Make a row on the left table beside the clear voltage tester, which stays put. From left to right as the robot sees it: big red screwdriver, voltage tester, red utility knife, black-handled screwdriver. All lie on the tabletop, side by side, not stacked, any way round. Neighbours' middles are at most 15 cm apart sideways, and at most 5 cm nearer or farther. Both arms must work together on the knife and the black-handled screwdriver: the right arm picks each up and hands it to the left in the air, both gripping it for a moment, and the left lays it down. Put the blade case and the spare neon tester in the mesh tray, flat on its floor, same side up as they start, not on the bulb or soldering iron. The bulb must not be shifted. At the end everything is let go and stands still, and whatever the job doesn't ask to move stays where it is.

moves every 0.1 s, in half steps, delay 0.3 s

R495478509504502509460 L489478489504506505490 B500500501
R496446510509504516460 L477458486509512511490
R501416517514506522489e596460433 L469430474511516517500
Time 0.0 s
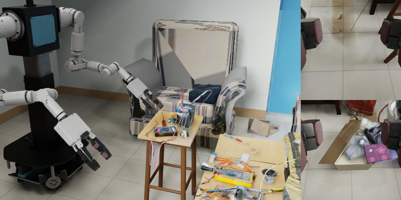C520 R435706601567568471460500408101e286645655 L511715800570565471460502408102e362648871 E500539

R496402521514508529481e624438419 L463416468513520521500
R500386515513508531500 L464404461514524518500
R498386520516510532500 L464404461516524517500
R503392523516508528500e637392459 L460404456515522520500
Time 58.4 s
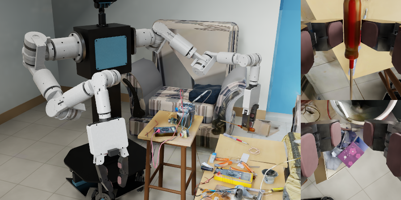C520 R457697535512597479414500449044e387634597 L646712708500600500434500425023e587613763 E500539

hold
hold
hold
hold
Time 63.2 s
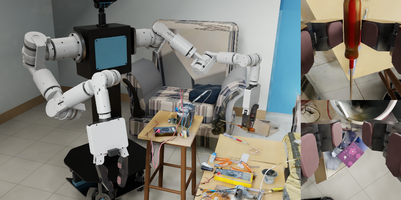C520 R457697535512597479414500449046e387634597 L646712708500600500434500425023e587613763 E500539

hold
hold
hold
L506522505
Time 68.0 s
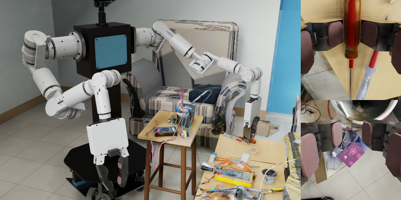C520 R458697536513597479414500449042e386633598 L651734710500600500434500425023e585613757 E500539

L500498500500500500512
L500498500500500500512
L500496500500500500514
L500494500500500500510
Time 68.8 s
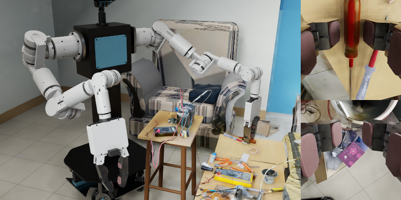C520 R458697536513597479414500449041e386633598 L651733709500600500434500425044e585613758 E500539

L500482500e503494500
L497468500e505494507
L496450502
L492436504
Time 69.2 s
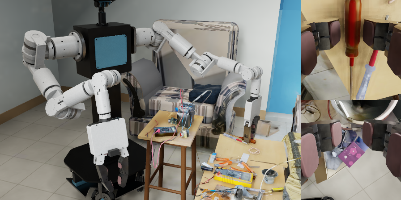C520 R458697536513597479414500449041e386633598 L651731710500600500434500425045e585613759 E500539

L481432508493500499500
L467432512487498500500e501558587
L448442525481496498500
L435450529477496497500
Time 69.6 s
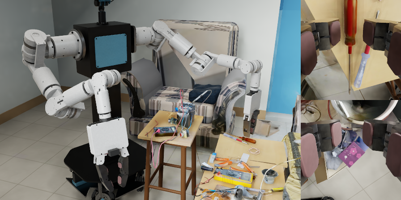C520 R457697536513597479414500449041e386633598 L648719709500600498434498425044e585617766 E500539

L426452537476496498500
L424450533474496497500
L431456531477496497500
L436460528478496498500
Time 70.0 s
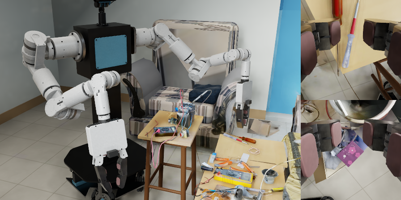C520 R456698536512597480414500449041e386634598 L634706714501598481436486424044e581632786 E500539

L449470521483496499500
L463480516488498498500e425568399
L482492509e442552385
L482492477493496505500e487512456
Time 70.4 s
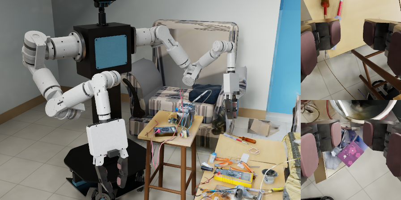C520 R457698536512597480414500449041e386633598 L621696720504594466438475425044e570644796 E500539

L500496497e508502499
hold
hold
hold
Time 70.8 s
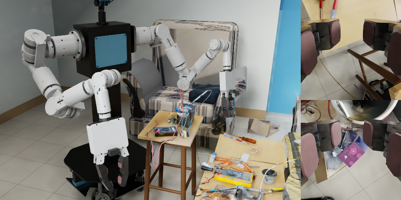C520 R458697536513597479414501449041e386632598 L618696721503593464438474426045e562650787 E500539

hold
hold
hold
hold
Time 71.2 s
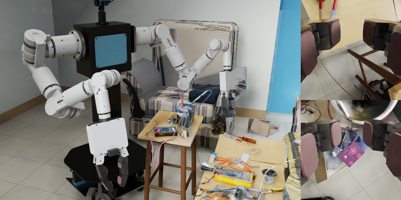C520 R457697536513597479414500449042e386632598 L619696721503593464439474426045e562650787 E500539

hold
hold
hold
hold
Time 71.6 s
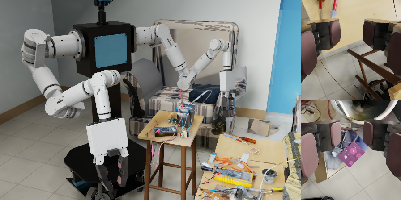C520 R457697536513597479414500449042e386632598 L619696721504593464439474426045e562650787 E500539

hold
hold
hold
hold
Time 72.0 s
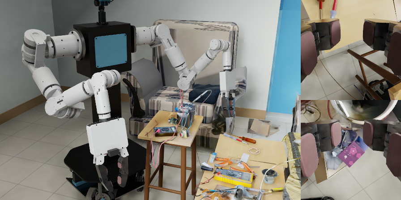C520 R457697536513597479414500449043e386632598 L619696721504593464439474426045e562650787 E500539

hold
hold
hold
hold
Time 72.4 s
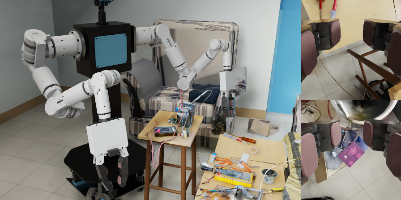C520 R457697536513597479414500449042e386632598 L619696721504593464439474426045e562650787 E500539

hold
hold
hold
hold
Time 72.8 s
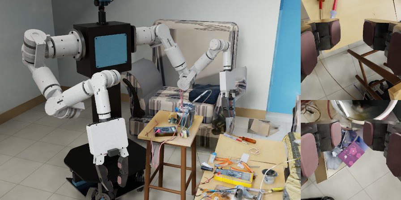C520 R457697536513597479414500449044e386632598 L619696721504593464439474426045e562650787 E500539

hold
hold
hold
hold
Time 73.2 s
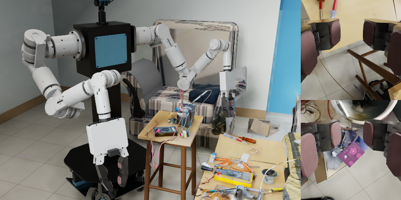C520 R457697536513597479414500449044e386632598 L619696721504593464439474426045e562650787 E500539

hold
hold
hold
hold
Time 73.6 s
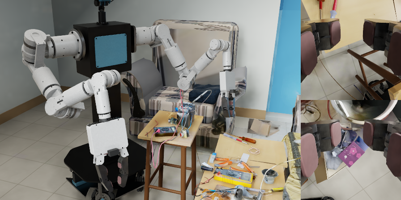C520 R457697536513597479414500449044e386632598 L619696721504593464439474426045e562650787 E500539

hold
hold
hold
hold
